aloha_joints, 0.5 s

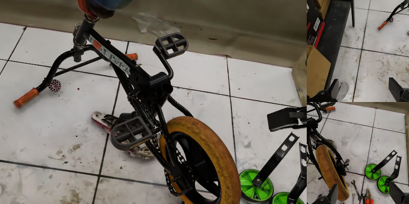R joints -71 -54 -112 -77 81 15, 378 -387 417, 46 -1 -89, 2 -100 2, 87. L joints -46 -54 -110 -85 69 42, 381 382 424, 48 -3 -88, -3 -100 1, 87. Camera 4 -4 907, 65 -19 -74, -13 -98 14
[-0.795, -0.946, -1.928, -1.488, 1.208, 0.733, 1.00, -1.240, -0.942, -1.962, -1.350, 1.413, 0.264, 1.00]

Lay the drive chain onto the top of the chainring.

[-0.795, -0.946, -1.928, -1.488, 1.208, 0.733, 1.00, -0.896, -0.902, -2.018, -1.407, 1.136, 0.672, 1.00]
